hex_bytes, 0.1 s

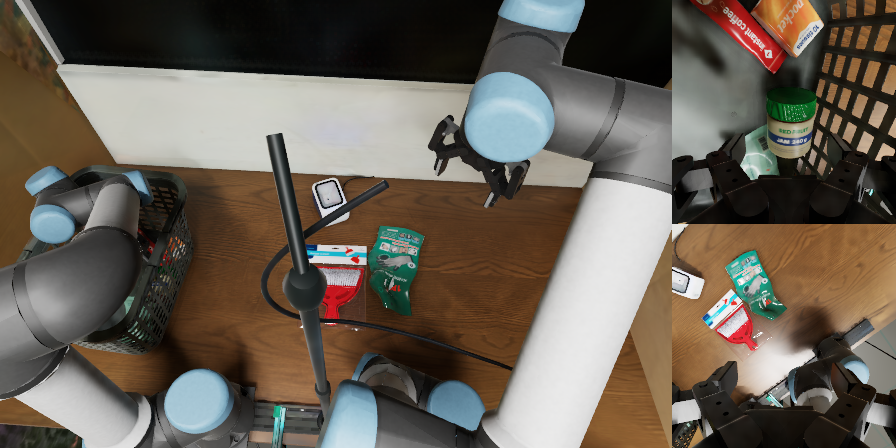R 210 505 412, 0 100 0, 72 0 -69, 85. L -502 939 501, 38 90 -21, 92 -38 6, 75. Camera 1081, 1 83 55, 100 -1 0

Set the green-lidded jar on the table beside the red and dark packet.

8008008008008008000068007FD7FB8008008001E0
